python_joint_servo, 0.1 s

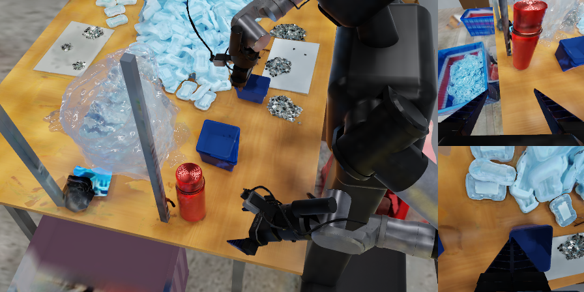R joints -54 -71 69 -102 -63 66 -32, 354 -330 59, 16 -12 -98, -12 -99 10, 2. L joints 49 19 -11 -141 12 29 93, 239 225 107, 79 -12 -59, -16 -99 -1, 103. Camera 147 784 1139, 16 -61 -78, -97 -25 0
right.servo_j([-0.938, -1.232, 1.198, -1.780, -1.098, 1.152, -0.555])
right.gripper.move(0.002)
left.servo_j([0.860, 0.330, -0.194, -2.455, 0.202, 0.498, 1.630])
left.gripper.move(0.103)

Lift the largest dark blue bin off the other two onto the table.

right.servo_j([-0.927, -1.216, 1.205, -1.756, -1.081, 1.135, -0.556])
right.gripper.move(0.000)
